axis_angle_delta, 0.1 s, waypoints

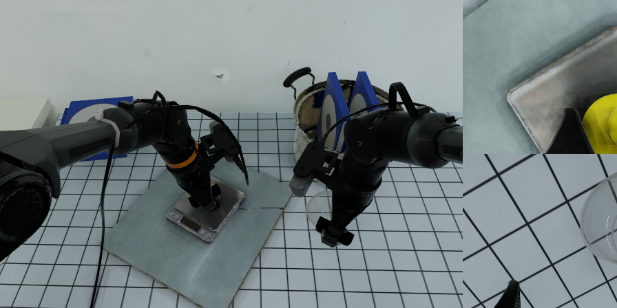R 346 -168 77, 10 2 -99, 86 -51 7, 100. L 411 63 52, 12 -25 -96, -90 -43 0, 46. Camera 4 0 620, 67 2 -75, 0 -100 -3

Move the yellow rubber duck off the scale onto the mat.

right position: 0.6 -0.2 0.1; rotation: -0.19 -0.07 0.98 13.7
left position: 0.0 0.0 0.0; rotation: 0.10 -0.07 0.99 0.7; gripper: 3.6
